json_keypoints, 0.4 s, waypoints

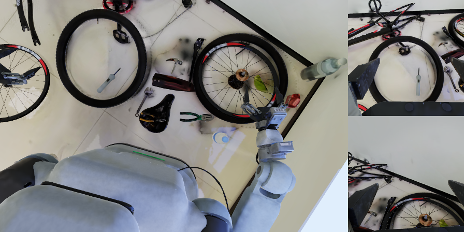R 417 -328 522, 93 25 -28, 26 -97 0, 101. L 300 459 527, 75 -30 -59, -37 -93 0, 101. Camera 209 -73 1204, 5 1 -100, 27 -96 1
{"right": {"points": [305.6, -357.5, 556.1, 401.3, -269.4, 522.1, 432.4, -386.7, 522.0]}, "left": {"points": [209.7, 495.3, 597.6, 277.6, 403.1, 527.1, 322.7, 515.8, 527.6]}}

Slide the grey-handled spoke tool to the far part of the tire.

{"left": {"points": [209.2, 510.3, 568.7, 279.2, 420.7, 496.9, 319.5, 535.2, 496.0]}}
